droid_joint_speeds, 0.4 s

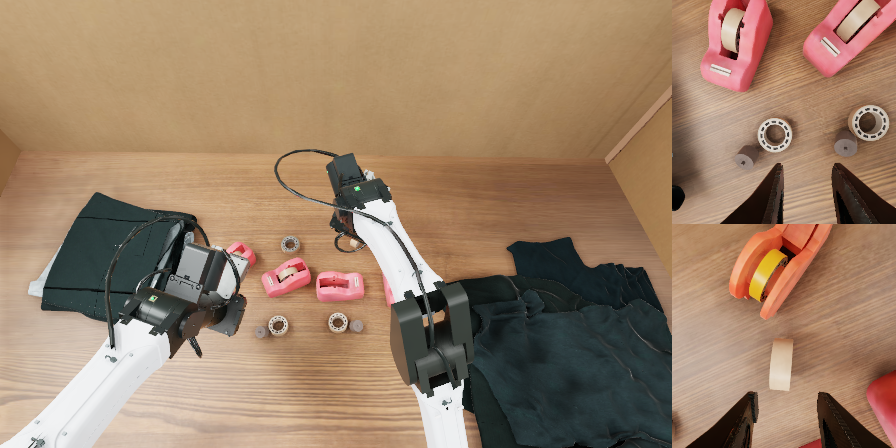R joints 20 135 120 -59 11 43, 509 -113 87, 32 -10 -94, -43 -90 -5, 36. L joints -20 86 61 -43 0 0, 324 138 129, 37 -12 -92, -32 -95 -1, 29. Camera 68 -48 889, 49 -1 -87, 0 -100 2

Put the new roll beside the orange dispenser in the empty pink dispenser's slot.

[0.01, 0.00, -0.03, 0.03, 0.01, 0.00, 0.61, 0.00, 0.00, 0.00, 0.00, 0.00, 0.00, 0.67]
